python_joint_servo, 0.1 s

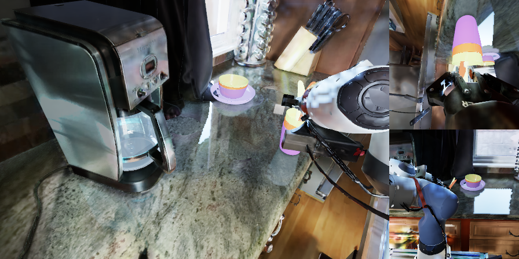R joints -38 -63 83 -168 4 143 94, 360 -16 139, 34 -80 -50, 92 39 0, 36. Camera 257 546 422, 53 -60 -60, -75 -66 1
arm.servo_j([-0.660, -1.097, 1.454, -2.931, 0.067, 2.492, 1.641])
arm.gripper.move(0.036)

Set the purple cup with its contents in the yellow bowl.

arm.servo_j([-0.672, -1.077, 1.470, -2.929, 0.068, 2.513, 1.647])
arm.gripper.move(0.077)
